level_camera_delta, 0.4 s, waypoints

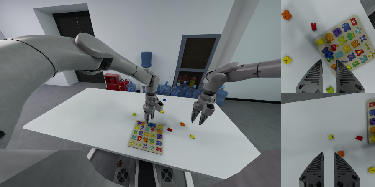R 399 495 437, 0 100 0, -94 0 34, 41. L 66 526 489, 0 100 0, -70 0 -71, 55. Base. Camera 581, 0 50 87, 100 1 0

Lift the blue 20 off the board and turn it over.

R500500500500500500501 L517531482500502500501 B500500500
